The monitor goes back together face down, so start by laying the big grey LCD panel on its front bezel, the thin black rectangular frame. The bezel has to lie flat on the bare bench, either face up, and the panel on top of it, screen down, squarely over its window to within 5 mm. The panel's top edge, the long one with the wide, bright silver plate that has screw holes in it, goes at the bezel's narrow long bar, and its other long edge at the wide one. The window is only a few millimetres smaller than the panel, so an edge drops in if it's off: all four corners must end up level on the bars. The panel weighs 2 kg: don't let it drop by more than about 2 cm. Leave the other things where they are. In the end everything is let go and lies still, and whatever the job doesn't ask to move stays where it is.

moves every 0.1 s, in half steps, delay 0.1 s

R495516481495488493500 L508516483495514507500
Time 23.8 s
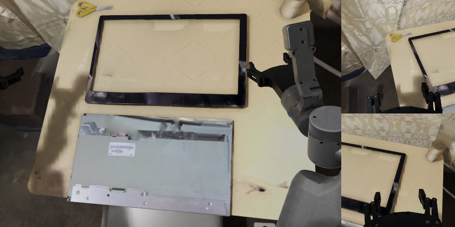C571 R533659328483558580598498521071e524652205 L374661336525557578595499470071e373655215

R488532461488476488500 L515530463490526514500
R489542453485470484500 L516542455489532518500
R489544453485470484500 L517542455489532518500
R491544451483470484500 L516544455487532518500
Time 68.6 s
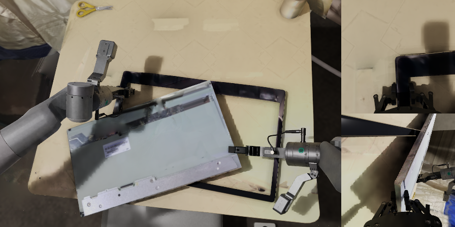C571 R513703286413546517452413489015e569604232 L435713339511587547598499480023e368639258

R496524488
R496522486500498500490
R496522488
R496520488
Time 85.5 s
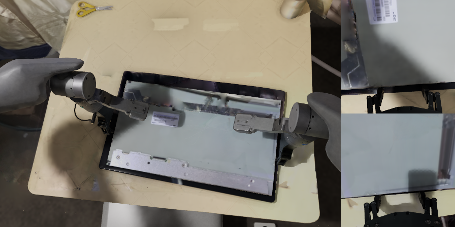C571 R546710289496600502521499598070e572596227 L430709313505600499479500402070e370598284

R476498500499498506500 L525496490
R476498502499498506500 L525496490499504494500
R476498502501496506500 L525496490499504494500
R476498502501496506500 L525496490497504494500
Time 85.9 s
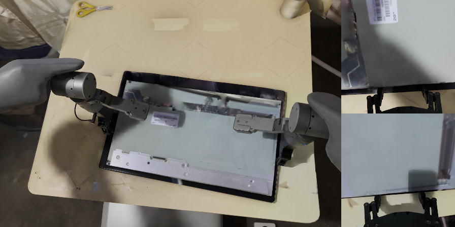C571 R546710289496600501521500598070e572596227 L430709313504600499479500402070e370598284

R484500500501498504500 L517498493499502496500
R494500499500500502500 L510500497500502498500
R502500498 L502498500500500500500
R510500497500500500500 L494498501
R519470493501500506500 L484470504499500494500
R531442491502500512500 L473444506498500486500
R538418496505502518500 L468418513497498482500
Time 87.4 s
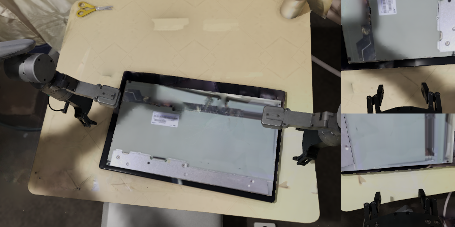C571 R554693287483598504521500598070e575587216 L424692314518598496479500402070e355589278

hold
hold
hold
hold
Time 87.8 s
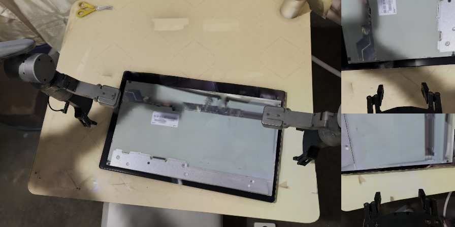C571 R554693287483598504521500598070e575587216 L424692314518598496479500402070e355589278

hold
hold
hold
hold
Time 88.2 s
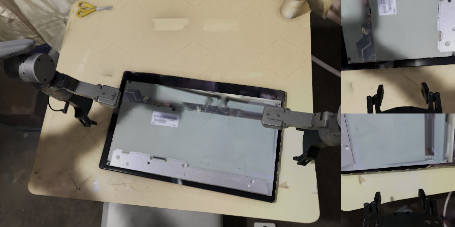C571 R554693287483598504521500598070e575587216 L424692314518598496479500402070e355589278

done
